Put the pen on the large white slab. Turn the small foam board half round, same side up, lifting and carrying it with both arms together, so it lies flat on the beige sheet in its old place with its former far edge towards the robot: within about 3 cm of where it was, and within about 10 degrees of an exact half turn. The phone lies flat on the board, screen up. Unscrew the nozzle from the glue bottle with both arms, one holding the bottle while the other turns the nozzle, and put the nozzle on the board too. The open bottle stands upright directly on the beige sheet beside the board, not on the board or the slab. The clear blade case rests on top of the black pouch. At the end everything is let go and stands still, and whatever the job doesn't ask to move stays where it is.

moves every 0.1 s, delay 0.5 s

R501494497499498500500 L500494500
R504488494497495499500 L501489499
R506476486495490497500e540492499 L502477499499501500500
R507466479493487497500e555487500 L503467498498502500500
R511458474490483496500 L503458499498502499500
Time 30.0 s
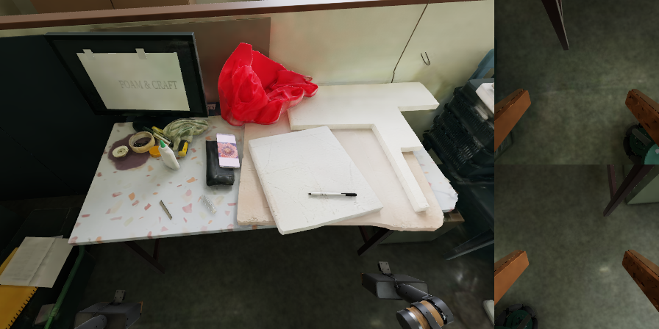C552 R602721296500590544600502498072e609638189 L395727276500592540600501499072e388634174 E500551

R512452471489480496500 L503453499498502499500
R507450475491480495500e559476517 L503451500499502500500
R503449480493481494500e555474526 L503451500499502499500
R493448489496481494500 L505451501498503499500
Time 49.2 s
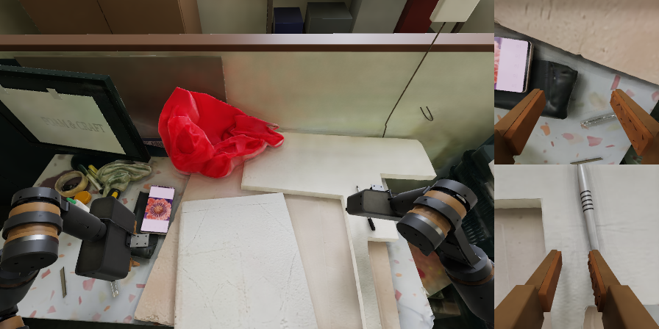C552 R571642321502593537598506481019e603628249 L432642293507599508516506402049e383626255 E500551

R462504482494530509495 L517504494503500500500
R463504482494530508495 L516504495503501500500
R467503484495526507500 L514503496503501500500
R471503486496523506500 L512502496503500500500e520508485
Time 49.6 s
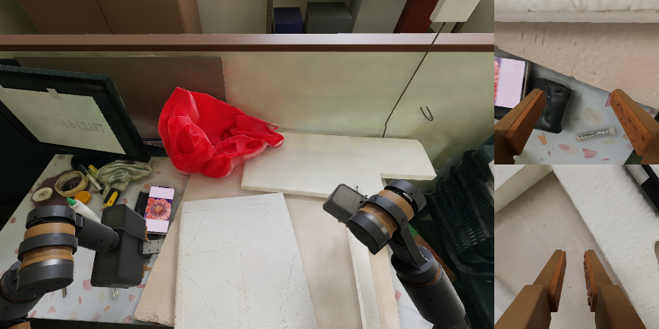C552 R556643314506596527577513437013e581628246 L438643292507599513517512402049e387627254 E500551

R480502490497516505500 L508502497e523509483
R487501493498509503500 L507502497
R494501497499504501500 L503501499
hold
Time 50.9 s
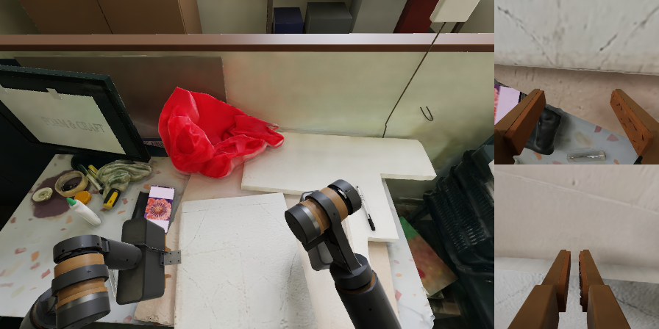C552 R533647301501599511516510402006e554621235 L449646289507598520516518403049e400633246 E500551

R494505499 L505504500e518503488
R493501499 L508501500
R493500499500500501500 L508500501
R495500499 L506501501
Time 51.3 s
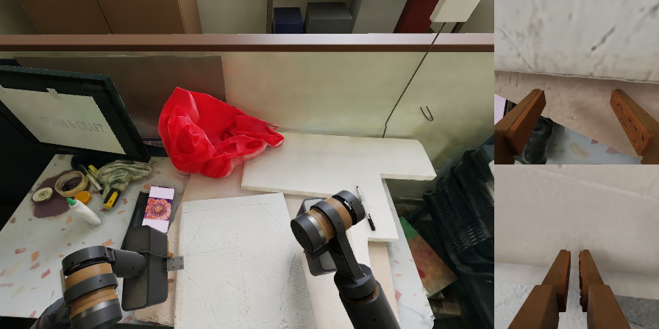C552 R533652300496599511514511402006e555623231 L449651287507598521516520403049e401635239 E500551

R497500499 L504501500e515502489
R498501499 L502500499e514502488
L502501498
L502501500
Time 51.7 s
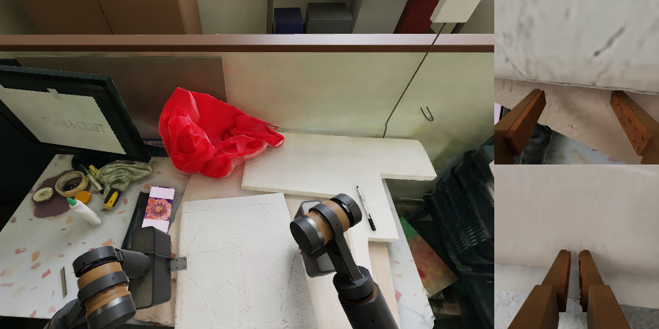C552 R531654300494599510514511402006e555623230 L450653288506598521516520403048e404636236 E500551

hold
hold
R499497500 L501498499
R499494500 L501495499
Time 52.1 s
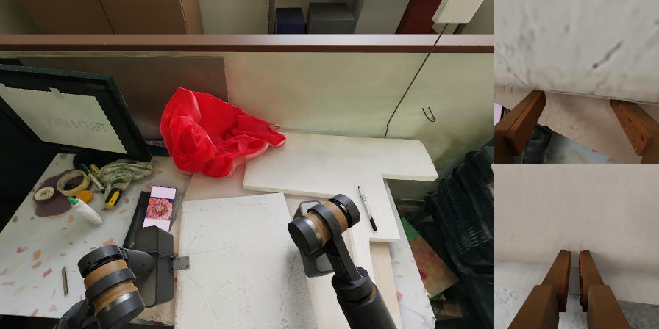C552 R530654300494599510514511402006e554623229 L451653289505598521515520403048e408637234 E500551

R499490499 L501490500
R499487500 L501485501e519498499
R499485498500501501500 L502484503500501498500e521497501
R500485496499503501500 L503485504500502498500
R499489491498507501500 L501489510500506500500
R499493487497510502500 L500492515500510500500
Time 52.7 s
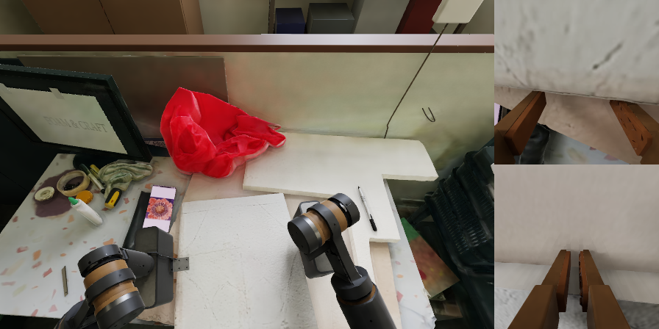C552 R530653299494599509514510401006e554623230 L451652288505598520515519403048e410636234 E500551

R498497481496514502500 L500495520500513500500e499494516
R498500476495517501500 L502499525500516500500e496494518
R494501471493519501500 L505500529500519500500
R491500468493522501500 L506499533501522500500
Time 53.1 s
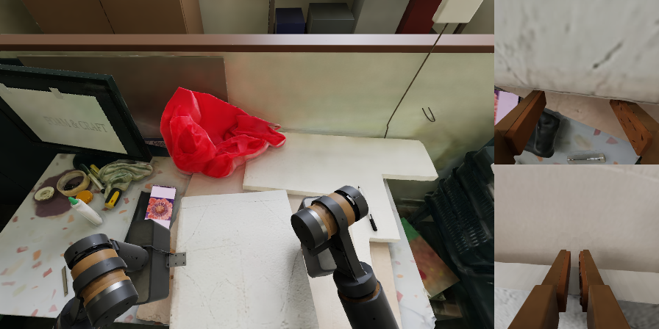C552 R531647298494599509510509401006e551621231 L451646289506598520511519403048e415635237 E500551

R488499468491524502500 L509499534501523500500
R485499468489524504500 L512499533500524500500
R490499482494513503500e496498492 L507498519500513500500e494489520
R496500496e509508504 L501498505e498497506
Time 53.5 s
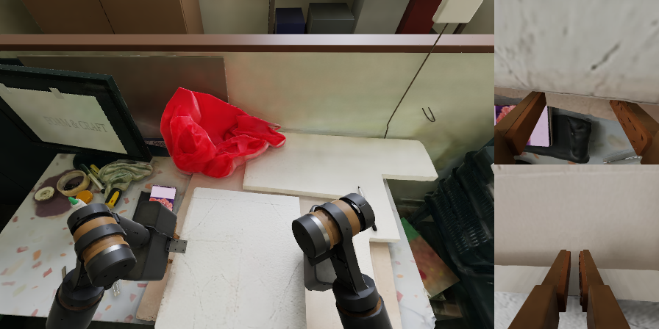C552 R531646289495600503486502401006e546619225 L452644299510598517488518402048e413632245 E500551

Re510508506 Le500500500
R491499489495510503500 L509501513501510501500
R491499489495510503500e497498495 L509500513501510501500e498491514
R496499497e506505502 L502499504e500497505
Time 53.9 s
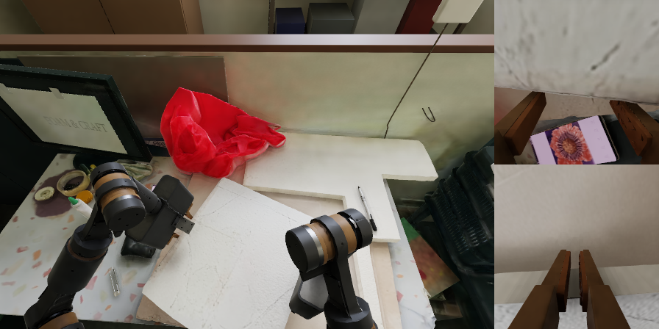C552 R526645276491599492454489412006e539614216 L455644312515598513455519413048e408626258 E500551

R492500489496511502500 L510500512500511500500
R491500488496511502500e497498492 L510500512500511500500e499490514
R495499496499502501500e506505502 L502499504e500497505
Re509507506 Le501500500
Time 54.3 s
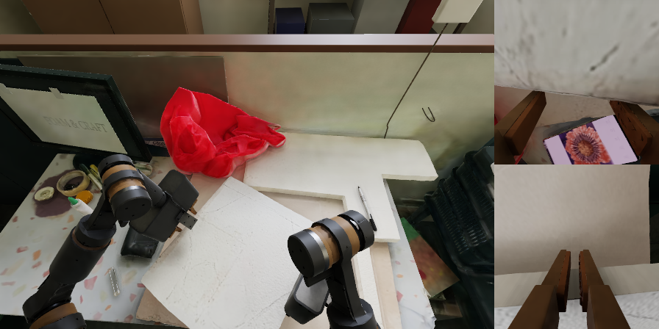C552 R524645273488599488447484417006e541615216 L457644316516598513447519417048e408624261 E500551

R490500491496511503500 L512500510500510501500
R490500491496511503500e497498491 L512500511500510501500e502490513
R495500497e506505501 L503498504e500497504
Re509507505 Le499501500
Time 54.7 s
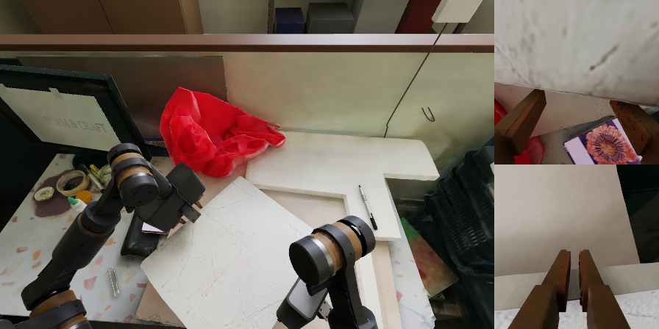C552 R521645269485598485439479424006e541615214 L459644319516598512438519424048e407620266 E500551

R490500491497511503500 L512500510501511500500
R490499490497511503500e498499489 L512501510501511500500e501490511
R495499496499503501500e506505501 L503499503e501497504
Re509507506 Le501500500
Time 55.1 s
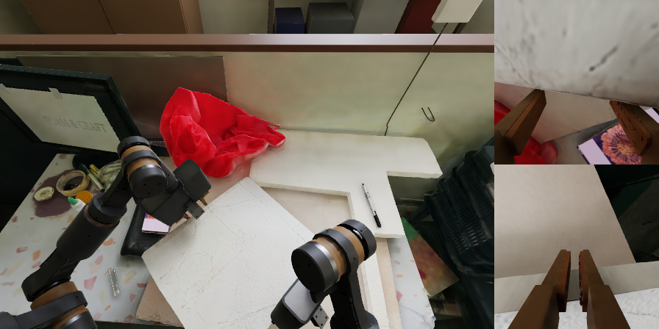C552 R519645266481597483432475431006e542616213 L462644322516598510431519430048e408618269 E500551

R488500493497511503500 L513500508500511501500
R488500493497511503500e498499489 L513500508500511501500e504489511
R496499497e506505501 L504499503e501497503
Re509507506 Le500501499
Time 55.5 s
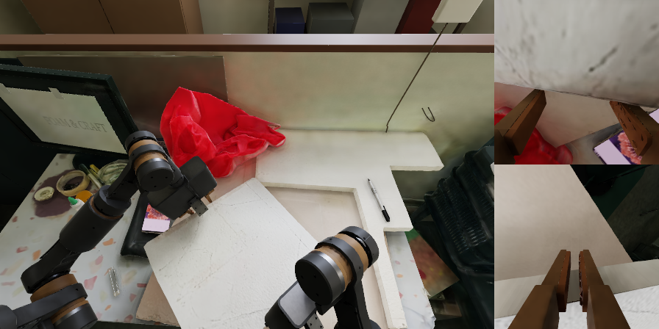C552 R516645264477596483427471439006e543617211 L465644325517598510425519437048e408615272 E500551

R487500493498511503500 L514500508501511500500
R487500493498511503500e499499488 L514500508501511500500e506491509
R496500496e506505502 L504499502e503498502
R489500496499510500500 L513500505500509500500
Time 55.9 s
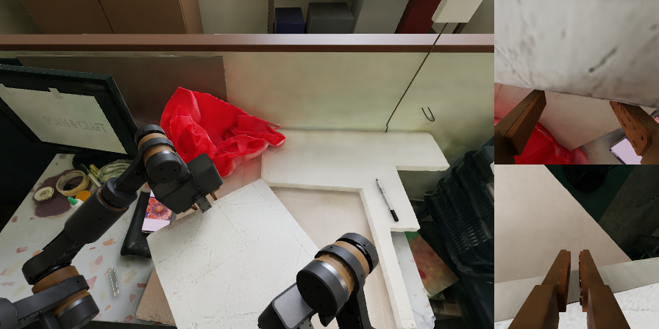C552 R513645262473595482422468447006e544618209 L468643327517598508419519445048e409612275 E500551

R476500492497520501500 L525500510501519501500
R484500492498511502500e498497487 L516499506501512500500e509489508
R488501495499508501500 L512501503501508500500
R483504497498513501500 L518505504501512500500
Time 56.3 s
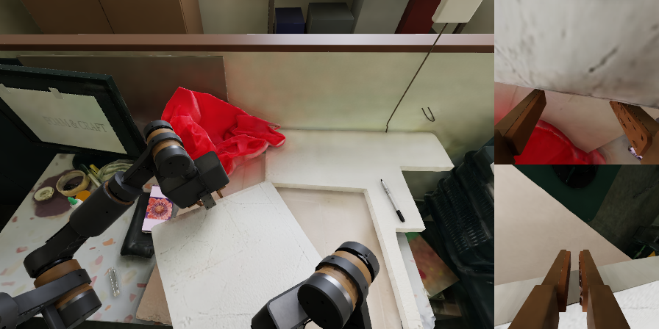C552 R509644260469593483418465455006e545618207 L471643330518598508414519453048e411610277 E500551

R484507496498511502500 L516507503501511500500
R489510498499508501500 L511510501500508501500e514501496
R494512499499504500500e508506496 L506512500500504500500e513505492
R498512499e511508499 L505512498
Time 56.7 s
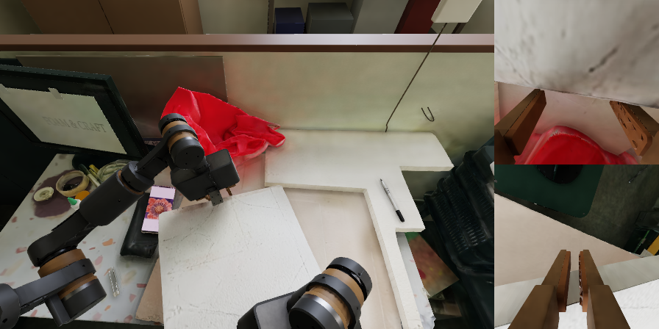C552 R503645257465593487411463472006e544617202 L478643333518598506406519470048e414605280 E500551

R501512501 L501513498
R500511500 L500512499
R500508500 L500509499e507505493
R500506501 L500506499e509505493
